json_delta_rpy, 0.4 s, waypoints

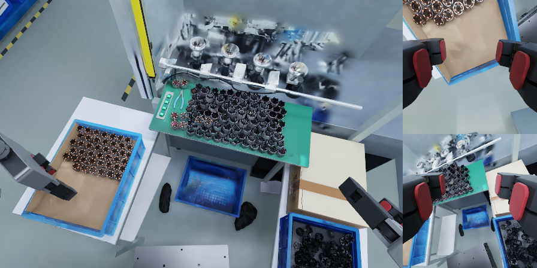R 339 -513 604, 79 -2 -61, -33 -86 -40, 106. L 458 425 327, -1 -1 -100, -69 -72 1, 106. Base. Head 0 32. Camera 215 -74 1216, 45 -3 -89, -2 -100 2

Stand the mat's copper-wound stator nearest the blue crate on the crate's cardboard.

{"left": {"position": {"x": -0.7, "y": -0.1, "z": -0.2}, "rotation": {"roll": 0.0, "pitch": 0.1, "yaw": -0.1}}, "base": {"forward": 20.1, "left": -3.9, "turn_left": -0.1}}
